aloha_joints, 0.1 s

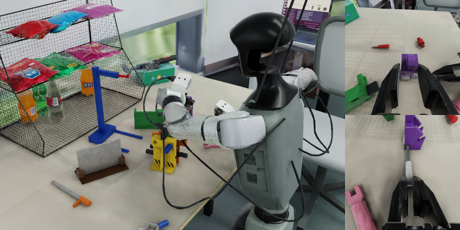R joints 2 -77 43 -32 70 -8 -37, 236 -201 13, 80 4 -60, 6 -100 1, 10. L joints -84 5 -55 47 -41 24 -41, 324 -177 115, 5 -86 -51, -100 -6 0, 24. Camera -261 819 710, 48 -73 -49, -84 -55 0
[-1.474, 0.094, -0.955, 0.823, -0.711, 0.415, -0.724, 0.29, 0.031, -1.350, 0.747, -0.558, 1.214, -0.138, -0.640, 0.12]

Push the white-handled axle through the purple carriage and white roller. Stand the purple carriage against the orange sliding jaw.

[-1.473, 0.094, -0.955, 0.823, -0.711, 0.414, -0.724, 0.00, 0.005, -1.336, 0.746, -0.549, 1.226, -0.117, -0.643, 0.00]
